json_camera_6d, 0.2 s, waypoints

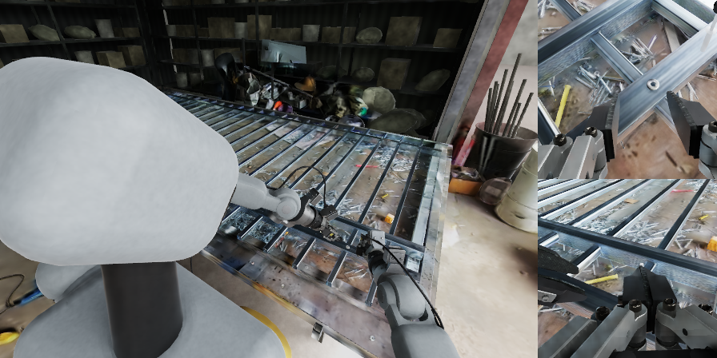R 320 195 859, 7 -22 97, 100 4 -6, 1. L 250 209 914, 67 47 57, 33 50 -80, 38. Camera 807, 0 -84 -54
{"right": {"position": [0.320, 0.195, 0.859], "rotation": [0.024, -0.974, -0.226, 0.997, 0.040, -0.064], "gripper": 0.001}, "left": {"position": [0.250, 0.209, 0.914], "rotation": [0.668, -0.722, -0.179, 0.329, 0.503, -0.799], "gripper": 0.038}}

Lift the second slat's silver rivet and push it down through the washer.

{"right": {"position": [0.307, 0.192, 0.878], "rotation": [0.020, -0.982, -0.189, 0.998, 0.032, -0.060], "gripper": 0.000}, "left": {"position": [0.229, 0.201, 0.910], "rotation": [0.646, -0.719, -0.257, 0.253, 0.519, -0.817], "gripper": 0.040}}
